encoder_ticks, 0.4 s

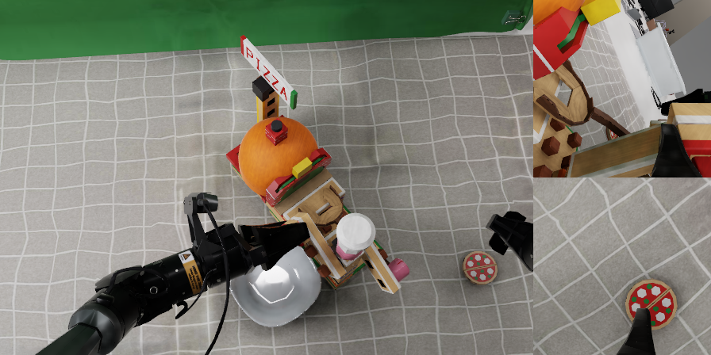R joints -1 80 -53 -8 51 40, 299 -323 117, 28 -12 -95, -58 -81 -6, 64. L joints -22 104 -46 57 -61 -93, 334 -9 160, 35 -93 -12, -37 -26 89, 31. Camera 94 41 929, 38 -3 -92, -7 -100 0
2035,2959,1440,1959,2624,2502,64,1794,3231,1525,2700,1357,986,31

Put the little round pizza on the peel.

2096,3056,1433,1942,2626,2687,64,1794,3231,1525,2700,1357,986,18
